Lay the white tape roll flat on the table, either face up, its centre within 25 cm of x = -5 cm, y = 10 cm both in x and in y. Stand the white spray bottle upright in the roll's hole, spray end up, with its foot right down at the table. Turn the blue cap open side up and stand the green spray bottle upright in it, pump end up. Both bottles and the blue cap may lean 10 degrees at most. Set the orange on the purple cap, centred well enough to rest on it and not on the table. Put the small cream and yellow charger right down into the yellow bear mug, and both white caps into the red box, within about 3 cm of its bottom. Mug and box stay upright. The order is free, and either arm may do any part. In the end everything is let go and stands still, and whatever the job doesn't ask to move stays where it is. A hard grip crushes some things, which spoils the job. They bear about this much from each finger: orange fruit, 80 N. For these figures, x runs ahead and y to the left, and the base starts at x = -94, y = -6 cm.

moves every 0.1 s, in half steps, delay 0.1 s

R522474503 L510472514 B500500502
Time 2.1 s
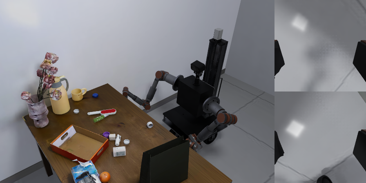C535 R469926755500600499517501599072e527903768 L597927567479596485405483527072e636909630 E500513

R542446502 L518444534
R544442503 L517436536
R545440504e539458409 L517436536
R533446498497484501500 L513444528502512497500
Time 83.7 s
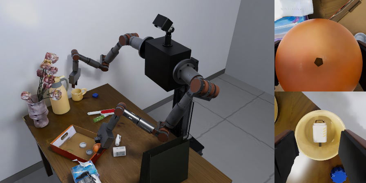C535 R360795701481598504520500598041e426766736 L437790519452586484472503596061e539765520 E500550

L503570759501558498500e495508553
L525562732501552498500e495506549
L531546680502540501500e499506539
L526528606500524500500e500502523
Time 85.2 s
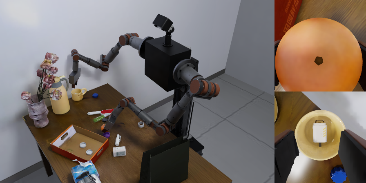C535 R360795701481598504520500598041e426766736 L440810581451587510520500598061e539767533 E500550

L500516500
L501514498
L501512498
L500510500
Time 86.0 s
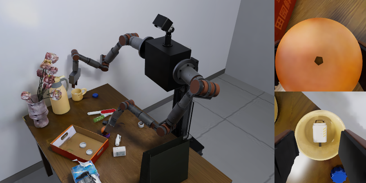C535 R360795701481598504520500598041e426766736 L440816581451587510520500598061e540768533 E500550

L501506498
L501506498
L500506500
L500504500
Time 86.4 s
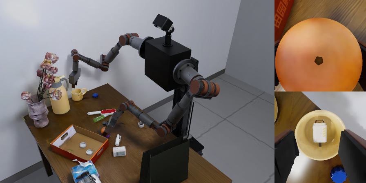C535 R360795701481598504520500598041e426766736 L440817581451587510520500598061e541769533 E500550

L500504500
L500504500
L500504500
L500504500
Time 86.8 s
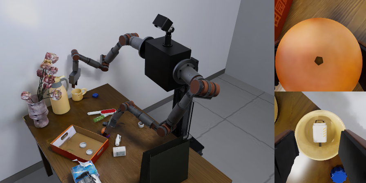C535 R360795701481598504520500598041e426766736 L440818581451587510520500598061e541769533 E500550

L500504500
L500504500
L500504500
L500504500
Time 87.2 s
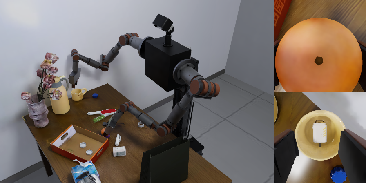C535 R360795701481598504520500598041e426766736 L440819581451587510520500598061e541769533 E500550

L500506500
hold
hold
hold
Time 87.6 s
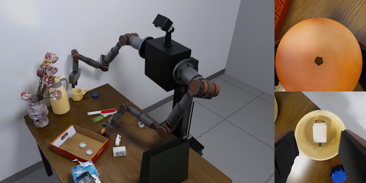C535 R360795701481598504520500598041e426766736 L440819581450586510520500598061e541769533 E500550

hold
hold
L502500501500500500514
L503500499500500500512
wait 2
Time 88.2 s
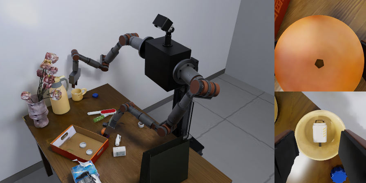C535 R360795701481598504520500598041e426766736 L440820581451586510520500598072e541769533 E500550

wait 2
L500454500
L500410500
L497396501
L496394502
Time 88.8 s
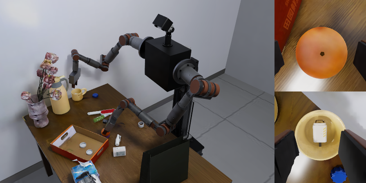C535 R360795701481598504520500598041e426766736 L441809580452587509519501598072e539767532 E500550

L496438502
L496484502
hold
hold
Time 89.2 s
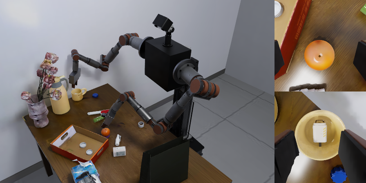C535 R360795701481598504520500598041e427766736 L440797581450586510520500598072e535764533 E500550

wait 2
R517498503499490497500e504502505
R554494508503468492500e518510513
R580492512505454489500e529516518
R565494513504464490500e524514515
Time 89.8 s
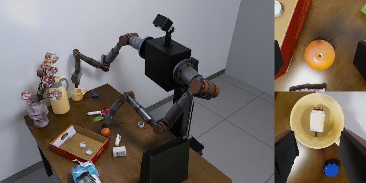C535 R369794702485599503503498600041e429767738 L440797581451586510520500598072e535764533 E500550

R526500507500486496500e510506506
hold
hold
hold
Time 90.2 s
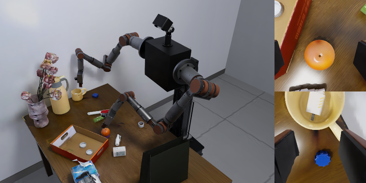C535 R375794703488599502492497600041e432769739 L440797581451586510520500598072e535764533 E500550

hold
R511510502501492498500e510506504
R541538507501476494500e539522513
R576568514502460489500e573536522
R601582523504450486500e597540530
R608578530502450485500e602536533
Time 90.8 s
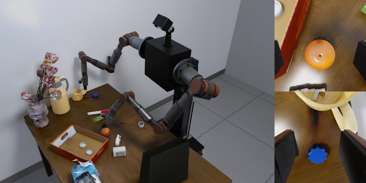C535 R386804705493600501469497595041e442774742 L440797581450586510519500598072e535764533 E500550

R596564532501458487500e591526531
R562540522501474491500e560512521
R525516509500492496500e525504509
R505502503
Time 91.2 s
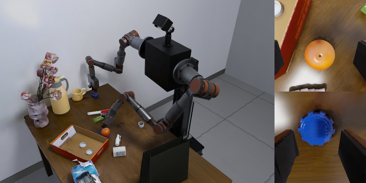C535 R402815710501600501445500583041e458779748 L440797581451586510520500598072e535764533 E500550

hold
hold
hold
R499508497499500502529
R498516496499500502529
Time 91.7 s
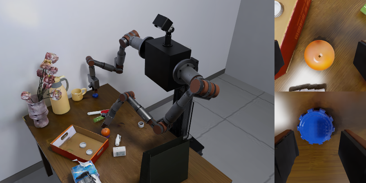C535 R402815710501600500445500583051e458779748 L440797581451586510520500598072e535764533 E500550

R499516497500500500509
R499514497
R499510497e496494514
R501510498e495492516
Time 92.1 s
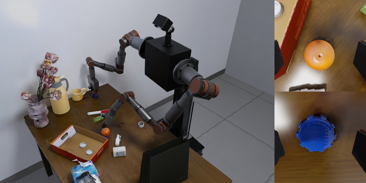C535 R401818709500600500445500584070e459779748 L440797581451586510520500598072e535764533 E500550

R502512501
R502510501
R500508500
R500508500
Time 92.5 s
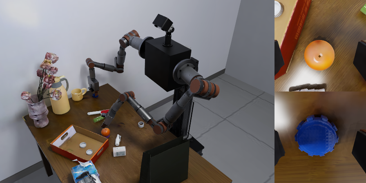C535 R401820709500600500445500583070e460779750 L440797581451586510520500598072e535764533 E500550

R502508501
R500508500
R500506500
R500504500
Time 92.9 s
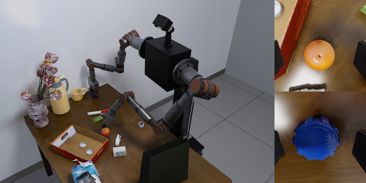C535 R401822709500600500445500584070e460779750 L440797581451586510520500598072e535764533 E500550

R502504501e496494510
R502504501e495494511
R502504501
R500506500
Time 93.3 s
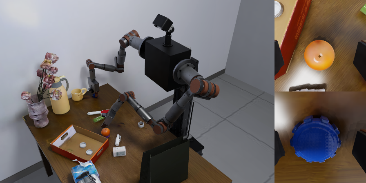C535 R401823709500600500445500583070e460778751 L440797581451586510520500598072e535764533 E500550

R500506500
R500504500
R500504500
R500504500
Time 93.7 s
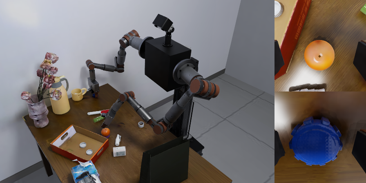C535 R401824709500600500445500583070e461778751 L440797581451586510520500598072e535764533 E500550

R500504500
R500504500
hold
hold
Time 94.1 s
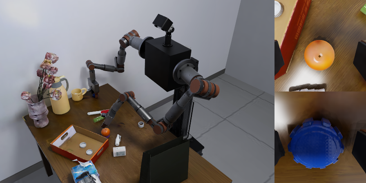C535 R401825709500600500445500583070e461778751 L440797581451586510520500598072e535764533 E500550

Re495496508
Re495496508
hold
hold
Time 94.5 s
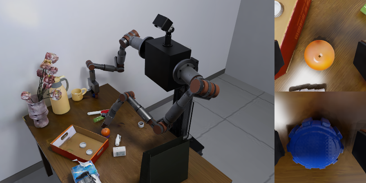C535 R401825709500600500445500583070e461778752 L440797581451586510520500598072e535764533 E500550

hold
R500500500500500500495
R500500500500500500495
R500500500500500500493
R502500501500500500493
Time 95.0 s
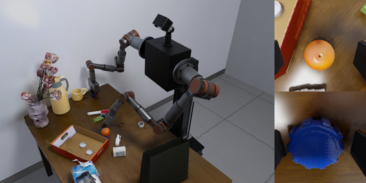C535 R401825709500600500445500583064e461778752 L440797581451586510520500598072e535764533 E500550

R500500500500500500493
R500500500500500500493
R500500500500500500493
R500500500500500500493
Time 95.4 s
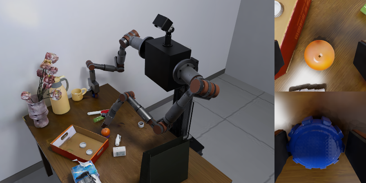C535 R402825710500600500445500583054e461778752 L440797581451586510520500598072e535764533 E500550

R500498500500500500493
R500500500500500500493
R500500500500500500495
R500498500500500500507
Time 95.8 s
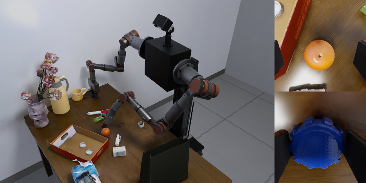C535 R401825710500600500445500583052e460778752 L440797581451586510520500598072e535764533 E500550

R500472500
R500446500
R496438500
R497436498
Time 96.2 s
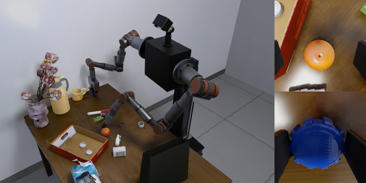C535 R403818710501600500445500583052e458777752 L440797581451586510520500598072e535764533 E500550

R497464498
R496492500e489492510
Re494494510
hold
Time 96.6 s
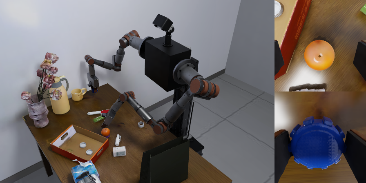C535 R401811709499600500445500583052e454776753 L440797581451586510520500598072e535764533 E500550

hold
hold
L503502502503500499500e503502499
L513506513513500494500e511508502
L525510528528498489500e522518507
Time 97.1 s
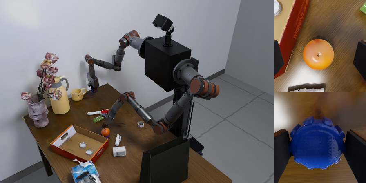C535 R401811709499600500445500583052e453775753 L441798582452587512520498598072e536765533 E500550

L531510538541496488500e534526510
L537504542551496487500e545532514
L542492543561492486500e555536518
L541476537568488486500e561536519
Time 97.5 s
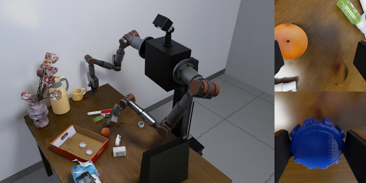C535 R401811709499600500445500583052e453775753 L449799590459582540516464592072e544771535 E500550

L535464524568486489500e568536523
L528450504568480493500e574534525
L525440483569476498500e580532526
L520436461566474501500e581528529
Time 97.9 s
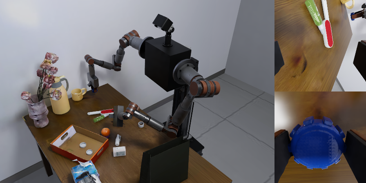C535 R401811710499600500445500583052e453775753 L456790594457554572503421561072e559778540 E500550

L519438439560472502500e575522530
L521440426553470505500e574516529
L523450418543470506500e569512529
L524458420536474506500e560508525
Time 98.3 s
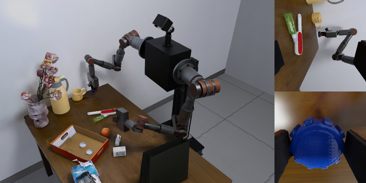C535 R401811710499600500445500583052e453775753 L460775581439518577497402521072e575783546 E500550

L521466428529478506500e548504521
L519478443518482504500e535502515
L511488467511490502500e521500511
L505496489e507500504
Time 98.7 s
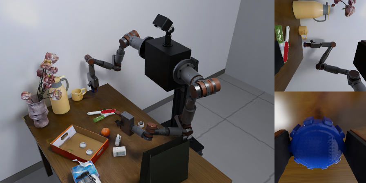C535 R401811710499600500445500583052e453775753 L464769568428501569500400502072e584784550 E500550

hold
hold
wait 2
R503500492498498499500e498500496
R507506474493490496500e497502489
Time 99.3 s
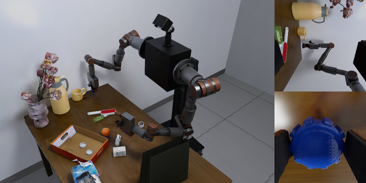C535 R401811709500600500445500583052e453776753 L464768567427500569500400501072e585784550 E500550

R511512448485480490500e497506479
R519514420477470488500e495508471
R527514397469462485500e494510461
R534512377463456484500e494510454
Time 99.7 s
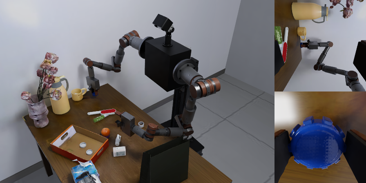C535 R405814696509599487431515570052e453777748 L464768567427500569500400501072e585784550 E500550

R541502358456452487500e492510445
R550490345449450487500e492508441
R556478335444448488500e489506434
R562464332441448489500e488504429
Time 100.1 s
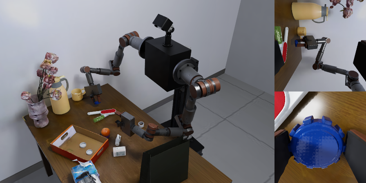C535 R415814664529587460414542529052e451779736 L464768567427500569500400501072e585784550 E500550

R568450330435450490500e488500424
R569436336434456492500e488498424
R569426343437460496500e487494423
R568420354436464498500e486490423
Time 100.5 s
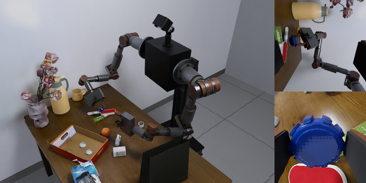C535 R430803628552558438416547474052e449779721 L464768567427500569500400501072e585784550 E500550

R565418366439470495500e487486426
R560416377443476497500e488484429
R553420392449482499500e489482434
R548428405454486498500e489480439
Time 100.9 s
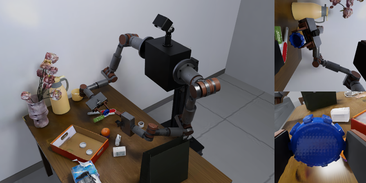C535 R443786599567527431426527439052e446776706 L464768567427500569500400501072e585784550 E500550

R541436415460490501500e490478444
R535446428467492500500e491480450
R530454441474494500500e491480457
R521464454480498502500e494484468
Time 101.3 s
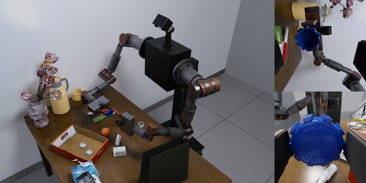C535 R451773582572506431431508429052e444772694 L464768567427500569500400501072e585784550 E500550

R516476467486498500500e498488477
R509488482493498500500e498492485
R503494495e499498494
hold
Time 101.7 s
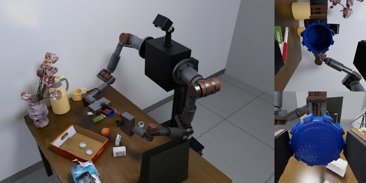C535 R454769576573500431431501427052e444770690 L464768567427500569500400501072e584784551 E500550

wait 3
L478502517e484496511
L437504552e454490528
L433502562e450488530
L470496533e476492516
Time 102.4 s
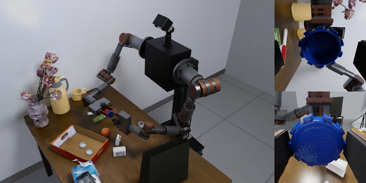C535 R454768576573500431431501427052e444770689 L456769573427501568500400500072e580783553 E500550

L493496507
hold
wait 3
L500500500500500500495
L500500500500500500495
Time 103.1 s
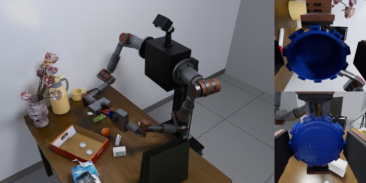C535 R454768576573500431431501427052e444770690 L454768576427500569500400500071e577782555 E500550

L500500500500500500491
L500500500500500500491
L500500500500500500491
L500500500500500500491
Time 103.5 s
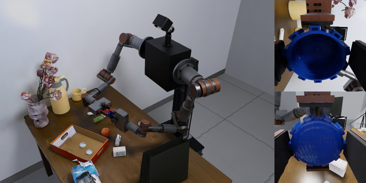C535 R454768576573500431431501427052e444770690 L454768576427500569500400500060e577782555 E500550

L500500500500500500491
L500500500500500500491
L500500500500500500491
L500500500500500500495
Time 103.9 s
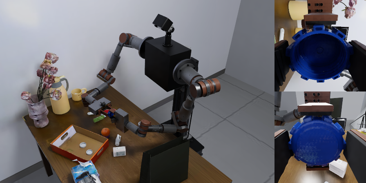C535 R454768576573500431431501427052e444770690 L454768576427500569500400500054e577782555 E500550

L500498500500500500495
L500498500500500500495
L500500500500500500506
hold
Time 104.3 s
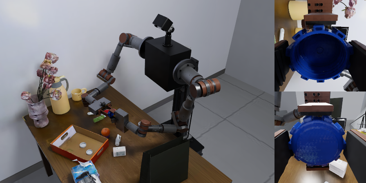C535 R454768576573500431431501427052e444770690 L454768576427500569500400500054e577782555 E500550

hold
R498500499500500500519
R500500500500500500518
R500500500498500499505
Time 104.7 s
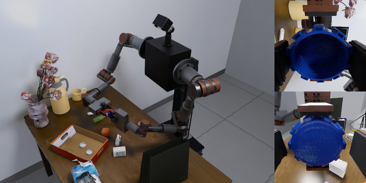C535 R454768576573500431431501427067e444770690 L454768576427500569500400500054e577782555 E500550

hold
hold
hold
R483472515
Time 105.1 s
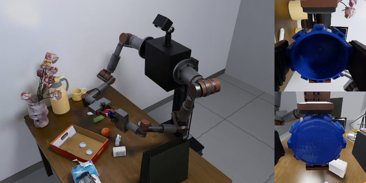C535 R454768576573500431431501427070e443770690 L454768576427500569500400500054e577782555 E500550

R465444533
R458438537
R458438537
R476466520
